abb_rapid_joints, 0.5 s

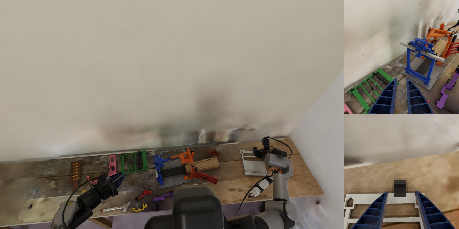R joints -23 -58 -10 -63 -60 53 -105, 509 -594 45, 68 -13 -72, -17 -99 1, 47. L joints 79 79 65 -125 -2 -37 9, 329 301 269, 67 -67 -32, -70 -71 0, 15. Camera -65 41 1203, 65 -4 -76, -9 -100 -3
T_ROB_R: MoveAbsJ [-22.9,-57.6,-9.9,-62.7,-60.0,53.0,-104.7], vmax, fine, tool0;
T_ROB_R: g_MoveTo 47.0;
T_ROB_L: MoveAbsJ [79.3,79.4,64.8,-125.3,-1.7,-37.4,9.1], vmax, fine, tool0;
T_ROB_L: g_MoveTo 15.2;

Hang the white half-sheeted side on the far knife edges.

T_ROB_R: MoveAbsJ [-33.6,-53.7,-6.9,-45.3,-61.2,47.6,-114.9], vmax, fine, tool0;
T_ROB_R: g_MoveTo 47.7;
T_ROB_L: g_MoveTo 14.9;
